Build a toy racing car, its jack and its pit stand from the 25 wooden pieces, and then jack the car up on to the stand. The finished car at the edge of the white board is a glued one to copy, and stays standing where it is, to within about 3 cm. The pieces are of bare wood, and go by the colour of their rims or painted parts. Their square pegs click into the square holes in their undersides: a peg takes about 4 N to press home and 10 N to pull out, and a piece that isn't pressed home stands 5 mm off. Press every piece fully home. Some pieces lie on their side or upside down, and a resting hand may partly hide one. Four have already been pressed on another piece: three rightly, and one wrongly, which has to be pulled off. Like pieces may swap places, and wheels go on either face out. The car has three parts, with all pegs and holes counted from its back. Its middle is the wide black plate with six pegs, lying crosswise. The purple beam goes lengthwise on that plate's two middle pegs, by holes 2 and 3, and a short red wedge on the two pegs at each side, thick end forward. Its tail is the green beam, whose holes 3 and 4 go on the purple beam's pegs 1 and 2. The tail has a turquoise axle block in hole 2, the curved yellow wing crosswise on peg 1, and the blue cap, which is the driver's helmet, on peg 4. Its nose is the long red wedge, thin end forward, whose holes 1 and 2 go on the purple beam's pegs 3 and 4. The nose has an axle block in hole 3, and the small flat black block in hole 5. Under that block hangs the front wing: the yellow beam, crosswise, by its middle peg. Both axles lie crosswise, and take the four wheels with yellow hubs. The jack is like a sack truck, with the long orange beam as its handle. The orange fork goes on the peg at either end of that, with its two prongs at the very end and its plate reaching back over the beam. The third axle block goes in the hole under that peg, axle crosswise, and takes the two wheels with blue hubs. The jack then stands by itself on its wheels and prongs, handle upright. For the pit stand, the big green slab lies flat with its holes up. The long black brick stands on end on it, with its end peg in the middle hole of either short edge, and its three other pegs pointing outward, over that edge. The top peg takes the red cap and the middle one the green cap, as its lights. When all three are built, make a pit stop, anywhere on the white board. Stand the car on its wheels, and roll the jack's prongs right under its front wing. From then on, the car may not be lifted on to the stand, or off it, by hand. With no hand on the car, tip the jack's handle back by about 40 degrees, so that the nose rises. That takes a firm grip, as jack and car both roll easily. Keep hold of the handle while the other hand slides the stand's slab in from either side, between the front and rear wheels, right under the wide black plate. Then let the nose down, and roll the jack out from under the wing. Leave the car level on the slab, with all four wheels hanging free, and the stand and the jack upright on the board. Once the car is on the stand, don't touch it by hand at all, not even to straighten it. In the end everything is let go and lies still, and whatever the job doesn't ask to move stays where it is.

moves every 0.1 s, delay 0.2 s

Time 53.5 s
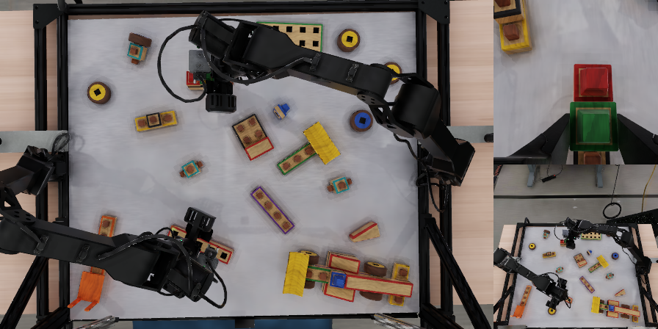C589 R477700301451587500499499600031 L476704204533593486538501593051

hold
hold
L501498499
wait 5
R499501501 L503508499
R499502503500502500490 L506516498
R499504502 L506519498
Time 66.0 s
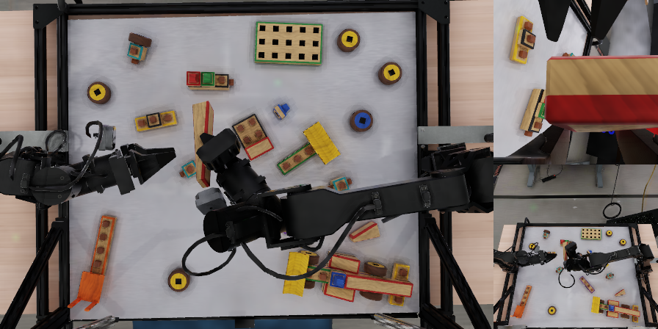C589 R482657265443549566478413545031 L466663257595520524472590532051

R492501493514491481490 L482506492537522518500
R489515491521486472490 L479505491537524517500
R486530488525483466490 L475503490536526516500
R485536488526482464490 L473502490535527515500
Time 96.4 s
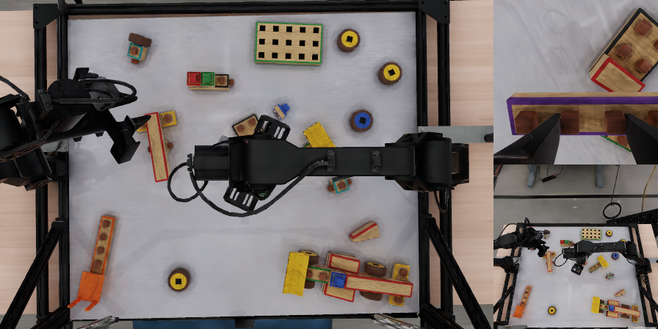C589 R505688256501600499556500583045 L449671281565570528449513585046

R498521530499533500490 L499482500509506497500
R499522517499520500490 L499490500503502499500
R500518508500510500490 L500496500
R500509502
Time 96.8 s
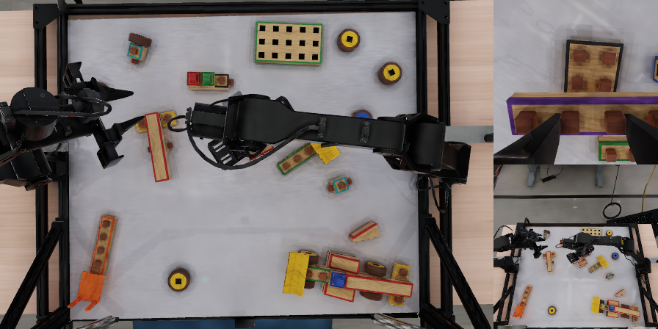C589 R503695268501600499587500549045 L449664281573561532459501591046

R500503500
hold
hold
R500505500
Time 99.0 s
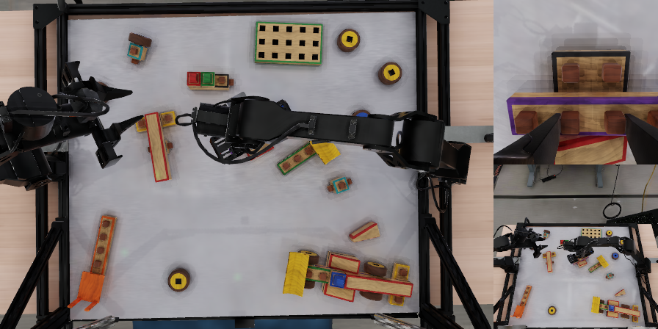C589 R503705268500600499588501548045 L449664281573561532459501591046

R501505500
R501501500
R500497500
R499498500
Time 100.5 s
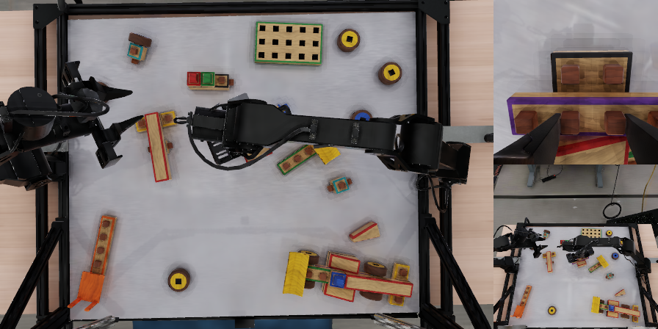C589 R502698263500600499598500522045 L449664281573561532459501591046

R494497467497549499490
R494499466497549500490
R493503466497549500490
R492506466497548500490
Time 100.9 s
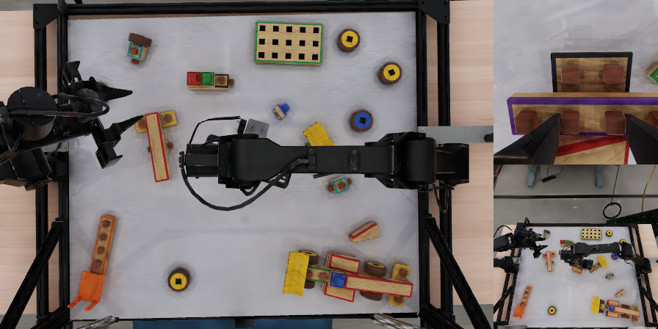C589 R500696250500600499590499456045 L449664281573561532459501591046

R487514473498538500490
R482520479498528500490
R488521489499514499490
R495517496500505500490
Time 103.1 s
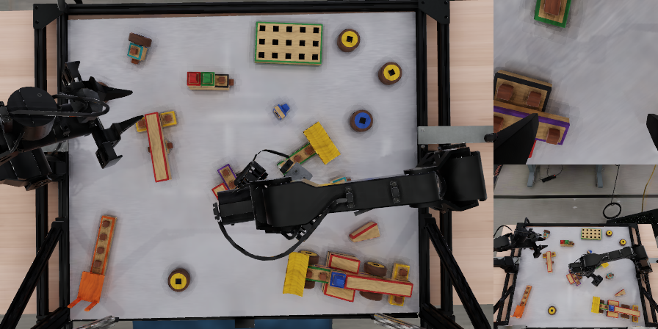C589 R522692229504598481584486447078 L449664281573561532459501591046

R566507478485465507500
R565513479485467508500
R563516481485469509500
R554520483488474509500
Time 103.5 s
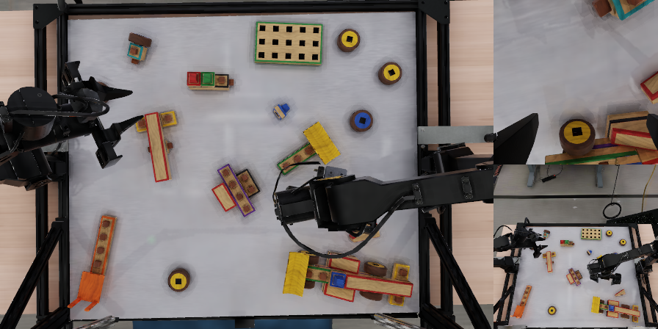C589 R548694221509592462599488494078 L449664281573561532459501591046

R546523484489478508500
R529520487493487505500
R516516490496494502500
R505508494
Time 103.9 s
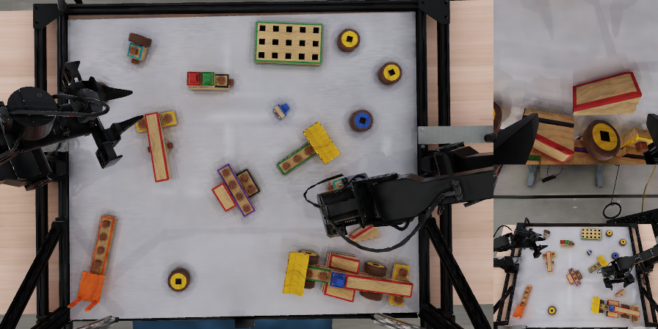C589 R567702215514586451597499526078 L449664281573561532459501591046

R503503498
hold
hold
hold
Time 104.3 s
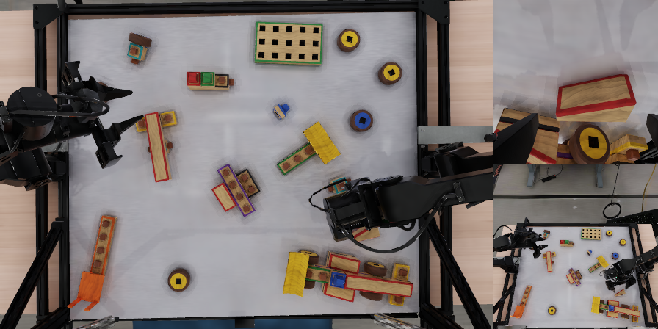C589 R568704213513586450597500526078 L449664281573561532459501591046

hold
R501506496
R502511493
R502517489
R502521488
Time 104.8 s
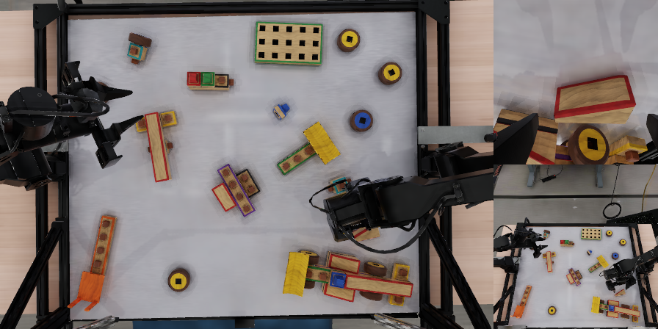C589 R569706212513586450596500526078 L449664281573561532459501591046

R502518490
R502512493
R500506497500500500460
R501502499500500500460
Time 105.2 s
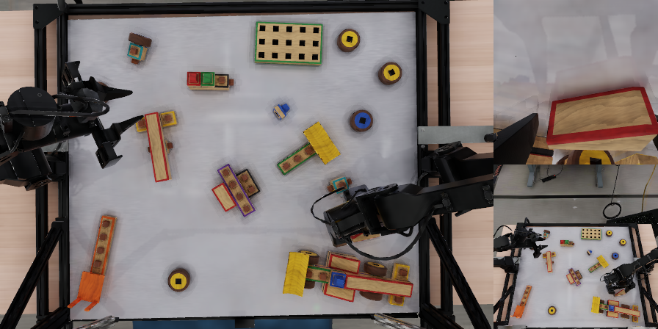C589 R570712208513586450597500526078 L449664281573561532459501591046

R500500500500500500460
R500500500500500500460
R500500500500500500460
R500500500500500500460
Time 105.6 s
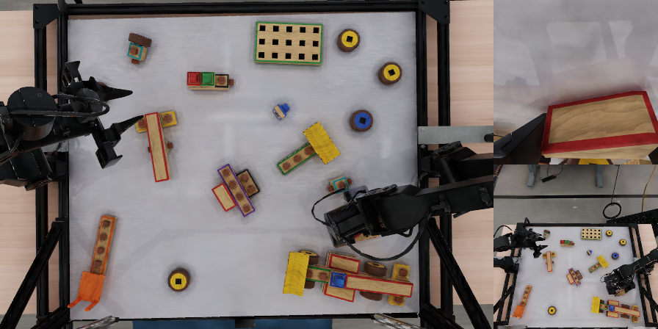C589 R570713208513586450597500526063 L449664281573561532459501591046

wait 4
R498490500500499501490 L500496499501504505506
R496479500499498502490 L500492498503508509506
R477470501497490516490 L499499496506518516500
R459467502495481529490 L498511495507526523500
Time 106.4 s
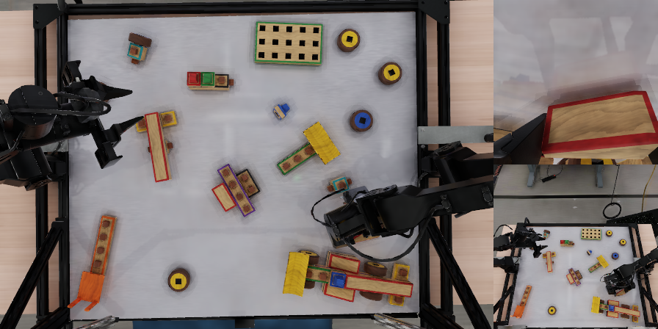C589 R569709208513586450596501527063 L449663280571565529464497593051

R444472505497475539490 L496521491505534525500
R441479509500474542490 L495525490503537525500
R440485515504474543490 L493527487498541521500
R441488518507475543490 L492527486495543519500
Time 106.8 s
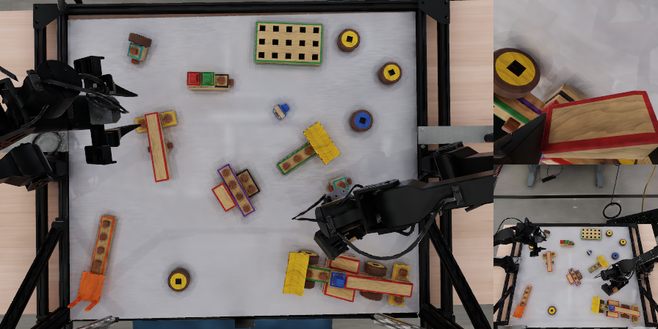C589 R549699209490583445573544553063 L448670277553584506510487599051

R443491522511476543490 L491526485490543512500
R444493525514478543490 L492524483486543507500
R446495529519480543490 L494522483481541500500
R448496532522481542490 L495520483478539495500
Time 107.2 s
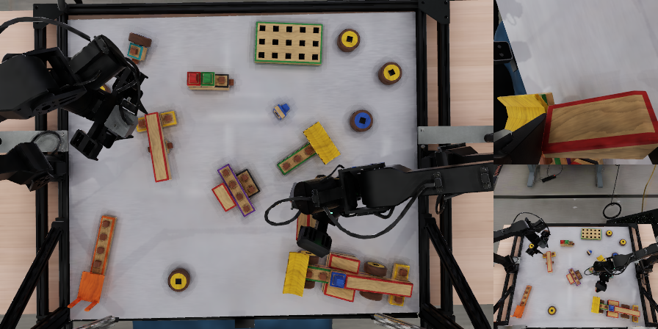C589 R526695216462574444516564575063 L445681272528591470565505576051

R453501536525483540490 L500518483475533488500
R456505538527485539490 L503517482473529484500
R466512535527488534490 L509517481474521483500
R473517533525491529490 L513517481477515483500
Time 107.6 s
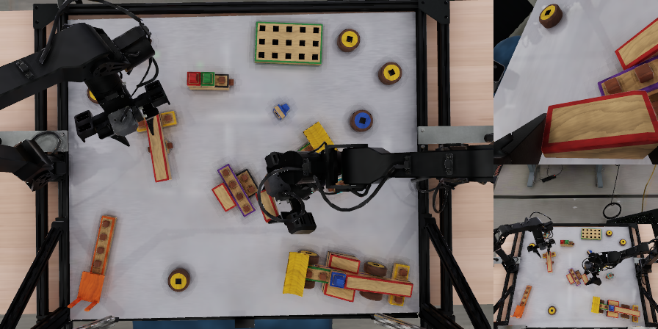C589 R506696230436560452464533587063 L445689265515571431594511532051

R486519520516495517490 L514512484485507490500
R494519510508497508490 L512508487492503496500
R498511502502499502490 L506503493
R500505500 L503501498
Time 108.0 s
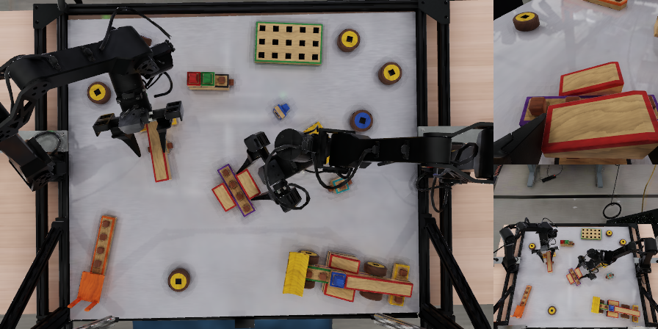C589 R499703238425551457451501587063 L449695258514551415599502517051

hold
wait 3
R500502500 L501504495
R500506500 L502507489
R499506500 L503510482
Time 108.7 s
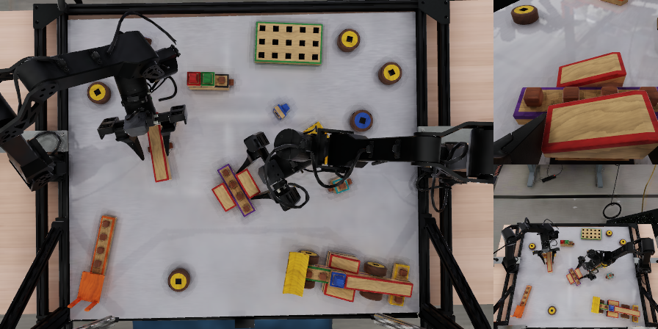C589 R498705239425551457450500587063 L450695257514550415599501517051

R500504500 L503512479
R500503500 L503510483
R500504501 L502507488
R500504500 L501503495500500500460
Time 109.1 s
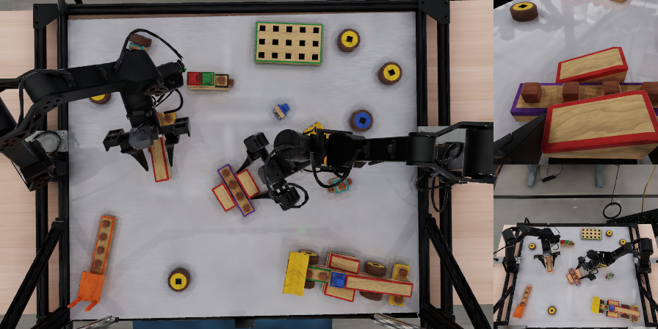C589 R498706239425551457450500587063 L452700249513551415599502517051

R500504500 L500501498500500500460
R500507500 L500500500500500499461
R500509501 L500500500500500500470
R502511500 L500500500500500500470
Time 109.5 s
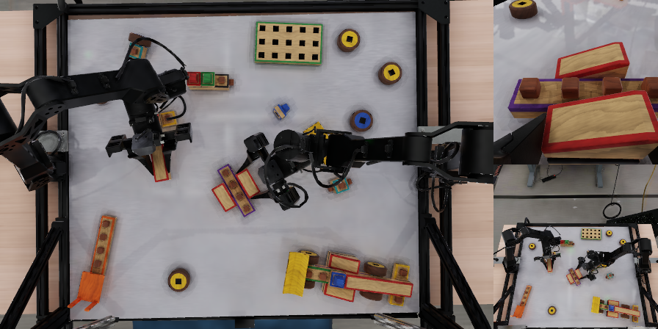C589 R498708239425550457450500587063 L452701248514551415599502517031

R505515500 L500500500500500500470
R505512500
R503508500
R501502500
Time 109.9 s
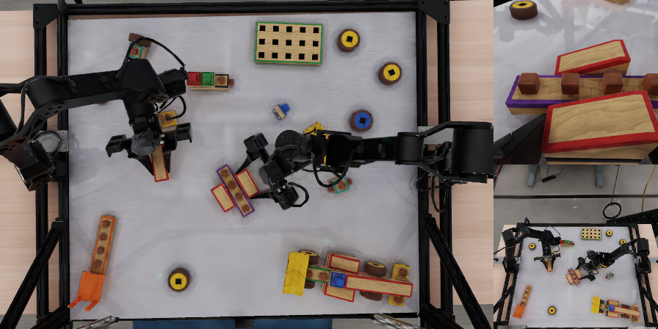C589 R498708238423547457450497586063 L452701248514551415599501517031

R499496500
hold
hold
R502503500
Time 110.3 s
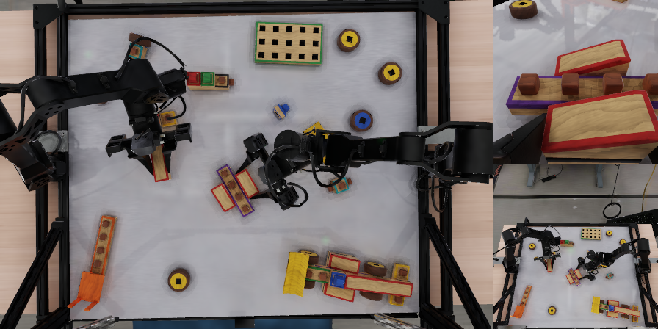C589 R498708238425549457450499586063 L452701248514551415599501517031

R502503500
R501503500
R501502500
R501502501
R501502500
hold
R500503499500499501490
R499505499499499502490
R500509499500499500490
R502511500501500497490
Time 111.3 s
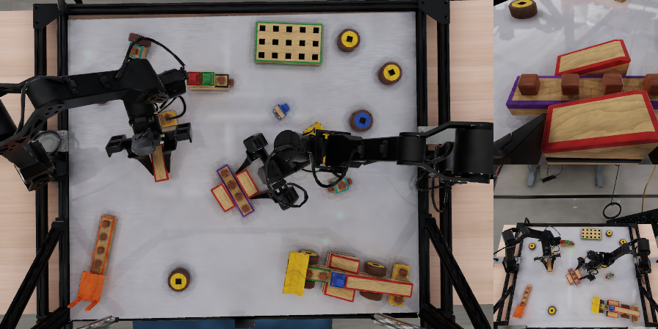C589 R498709238424548457450498586063 L452701248514551415599501517031

R502507500499500501490
R502504500497500505490
R502504500498500502490
R501504500501500497490
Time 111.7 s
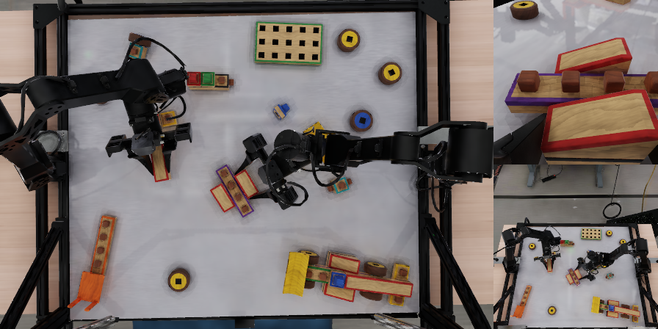C589 R497709238422543455449498586063 L452701248514551415599501517031

R500501500502500496490
R499495500
R500497500
hold
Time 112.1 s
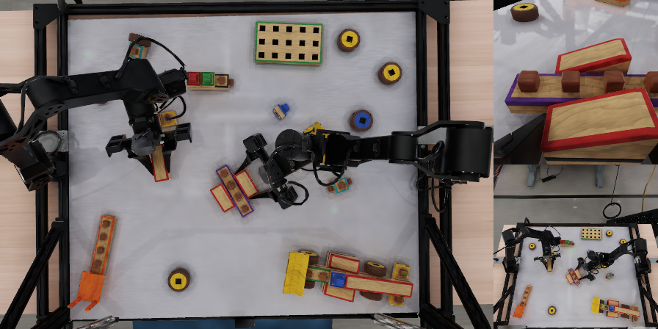C589 R497709238423546456449499586063 L452701248514551415599501517031

hold
hold
R500500500500500500515 L501491500
R500500500500500500515 L502483500
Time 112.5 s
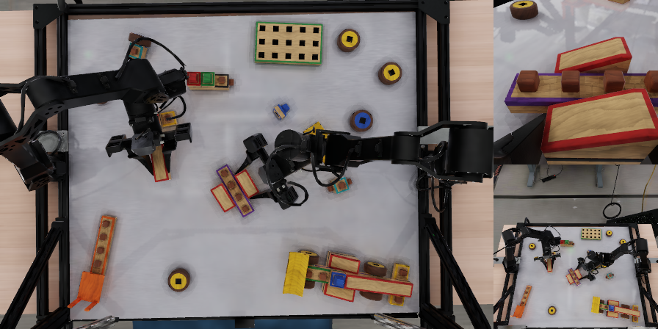C589 R498709238424547456449499586063 L452701248514551415599501517031

R506495504500500500514 L518477500503496501490
R511488507 L533475501506491502490
R517485511 L549479498505487501490
R521484512 L555486495504486500490
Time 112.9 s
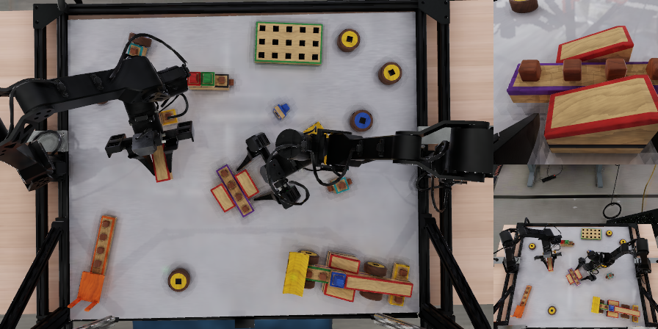C589 R501709240425549456450500587077 L459693248518554418597502522031

R524479517500506505500 L557490490500486499490
R526475523499512509500 L557490487498486498490
R524476522497517512500 L547496486496489497490
R519477521496519514500 L538503486495491497490
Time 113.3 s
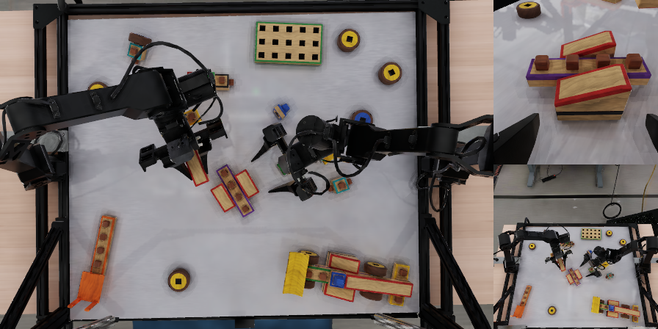C589 R510702247419545462457498590077 L481688246534555424591501542031

R508485511496513511485 L521510491496495499490
R499492505498508507485 L510513495498498500490
R497496501499503503490 L502509498
R499497500 L500504499
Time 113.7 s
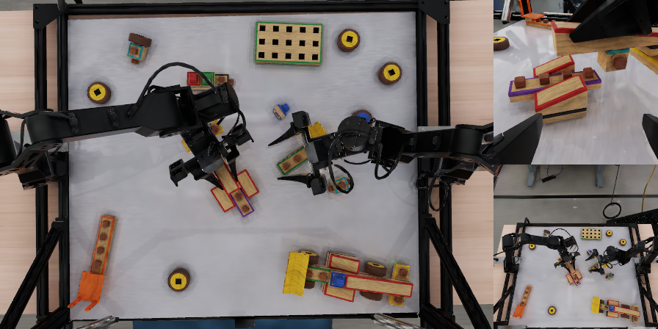C589 R514696252408532477475498597064 L491691242542551425587502549031

R499498500
R499497500
R499497500
R499498500
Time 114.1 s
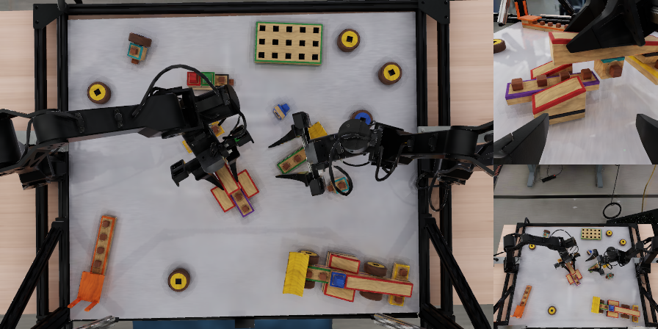C589 R513697253408532478476498597063 L491692242542551425587501549031

hold
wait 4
L500506500
L500511500
L500514499
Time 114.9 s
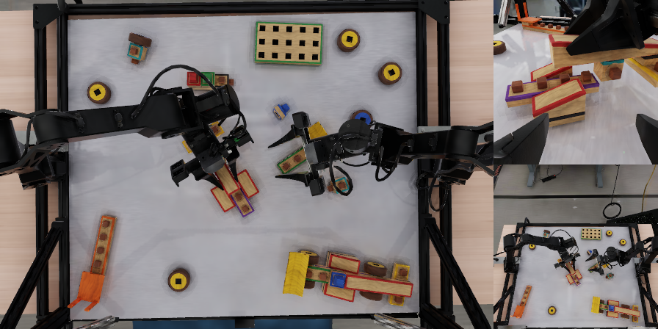C589 R513696253407531478476497597063 L491693242542551425587501549031

L500513499
L500509500
L500505500
L500503500
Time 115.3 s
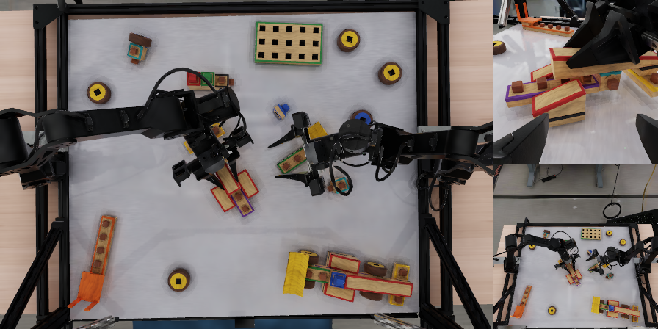C589 R513696253407531478476497597063 L491697242542551425587501549031

L500504500
L500504500
L500504500
L500503500
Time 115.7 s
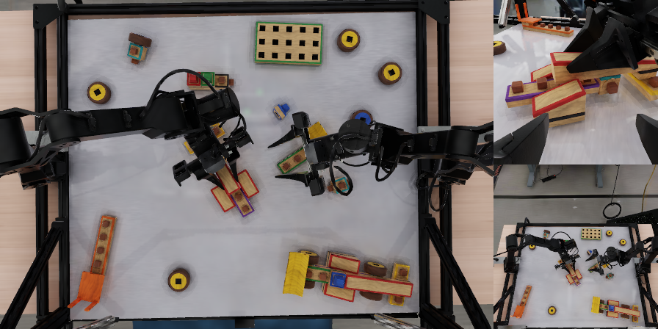C589 R513696253407531478476497597063 L491699242542551425587501549031

hold
hold
hold
hold
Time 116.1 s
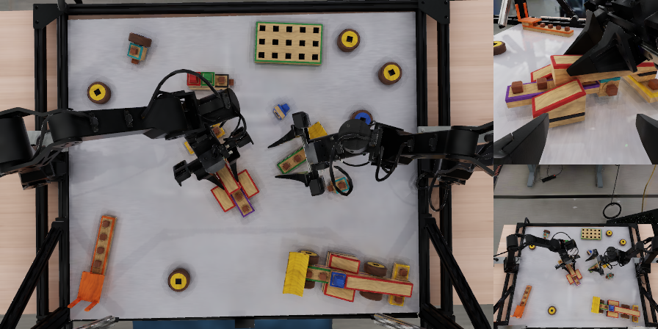C589 R513696253407531478476497597063 L491699242542551425587501549031

hold
L500504500
L499508500
L499510500502500501490
L498514500504500502490
L498510500499500500490
L497506501494500498490
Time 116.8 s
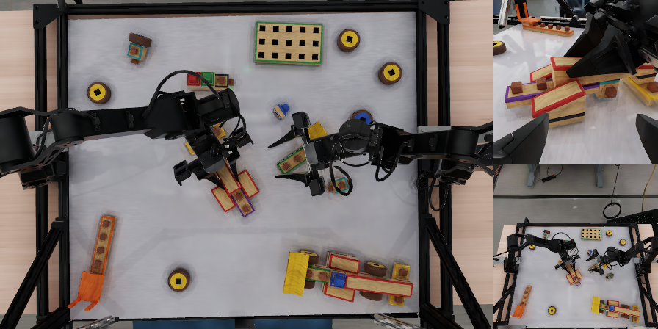C589 R513696253407531478476497597063 L491701242542551425587500549032

L497505501497500500490
L498506500502500503490
L500500499504500503490
L501495500
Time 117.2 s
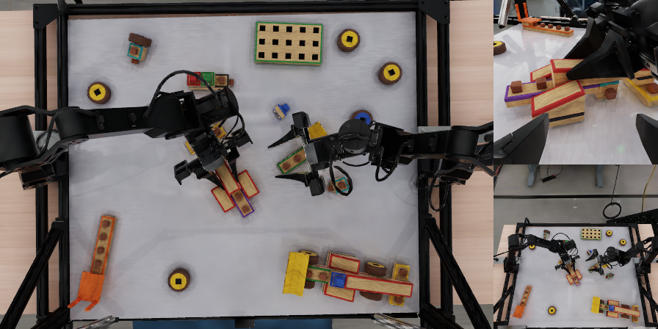C589 R513696253407531478476497597063 L491701242543547423587500549032

L501497500
hold
hold
hold
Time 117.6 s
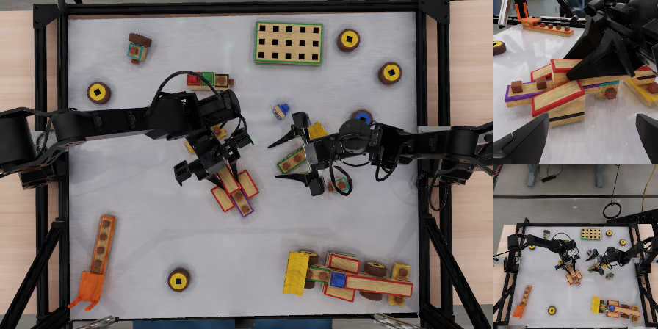C589 R513696253407531478476497597063 L491701242542551425587501549032

L500500500500500500515
R500500500 L500500500500500500515
R497495500500500498489 L496495507500500500513
R494491502501500496489 L492491514
R487494504503501489493 L489486521
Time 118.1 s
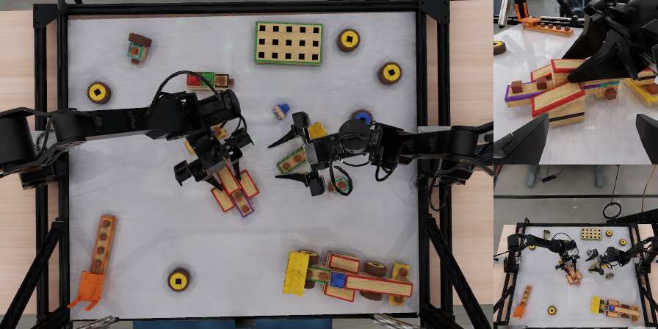C589 R513696252408531478476497597061 L491701242542551425587501549044

R482500505504502483500 L488484523
R484505504506502477500 L480478525505493505500
R489509504507501473500 L472474525510487511500
R499511502509499469500 L464473521515474515500
